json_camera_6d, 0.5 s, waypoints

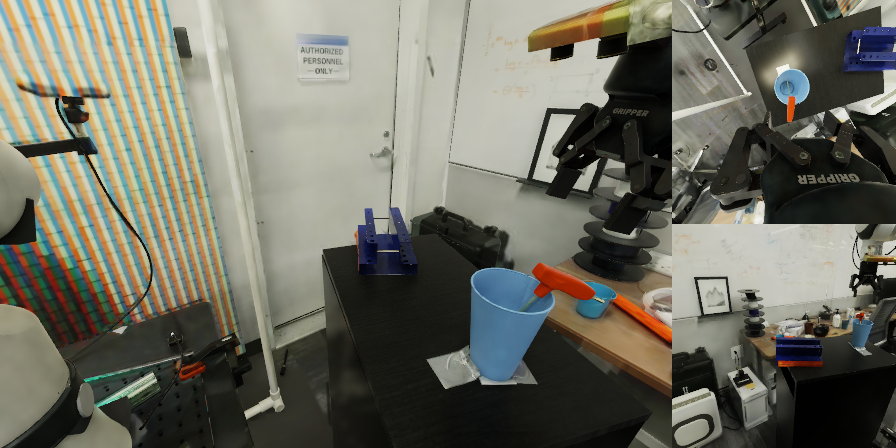R 262 -11 307, -18 88 43, 8 -43 90, 87. Camera 365, -3 -91 -42
{"arm": {"position": [0.262, -0.011, 0.307], "rotation": [-0.980, -0.197, -0.002, 0.084, -0.426, 0.901], "gripper": 0.087}}

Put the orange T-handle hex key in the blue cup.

{"done": true}
